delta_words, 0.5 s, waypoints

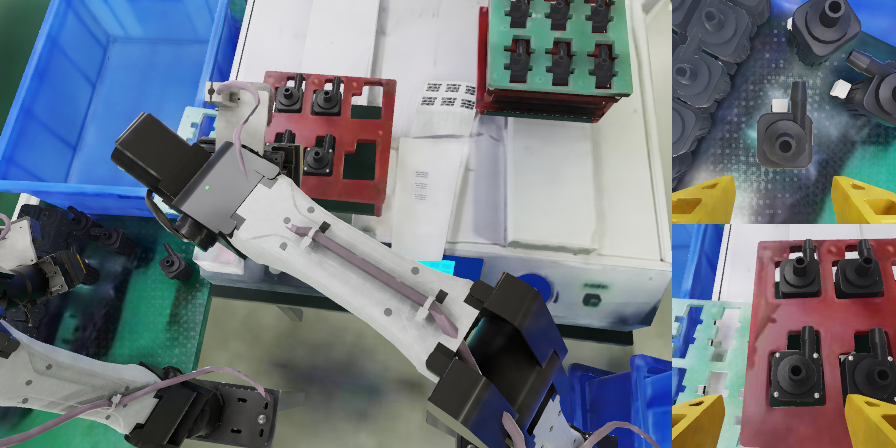R -128 533 286, 5 71 70, 100 2 -10, 61. L -523 763 191, -15 90 40, 93 -1 36, 48. Camera 880, -5 94 33, 100 6 0

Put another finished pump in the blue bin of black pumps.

R right 5 down 9 away 3 cw 1 tipright 2 open 1 L away 2 tipaway 0 open 1
